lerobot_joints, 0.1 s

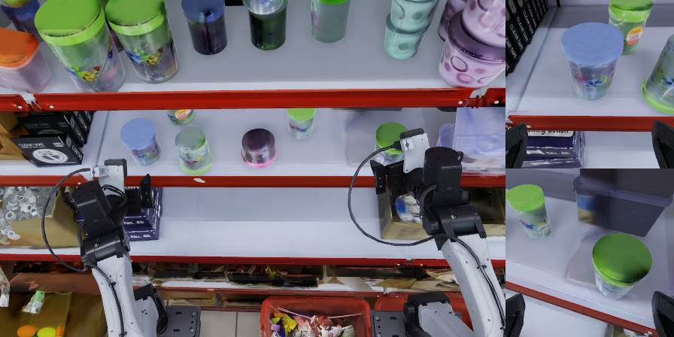R joints 8 51 50 -28 -7 -6, 303 -242 474, 84 26 -47, 31 -95 3, 98. L joints 24 40 33 -19 20 10, 276 371 426, 91 4 -41, 3 -100 -1, 98. Camera -250 -1 1339, 52 7 -85, 4 -100 -6
{"right_j1.pos": 8.4, "right_j2.pos": 50.6, "right_j3.pos": 50.2, "right_j4.pos": -28.1, "right_j5.pos": -7.5, "right_j6.pos": -6.1, "right_grip.pos": 100, "left_j1.pos": 24.2, "left_j2.pos": 39.7, "left_j3.pos": 33.4, "left_j4.pos": -19.5, "left_j5.pos": 20.1, "left_j6.pos": 10.1, "left_grip.pos": 100}

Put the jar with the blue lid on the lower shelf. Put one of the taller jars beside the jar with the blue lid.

{"right_j1.pos": 21.9, "right_j2.pos": 57.1, "right_j3.pos": 44.0, "right_j4.pos": -13.4, "right_j5.pos": 0.6, "right_j6.pos": -1.2, "right_grip.pos": 100, "left_j1.pos": 22.4, "left_j2.pos": 43.9, "left_j3.pos": 31.8, "left_j4.pos": -12.1, "left_j5.pos": 20.0, "left_j6.pos": 8.4, "left_grip.pos": 100}
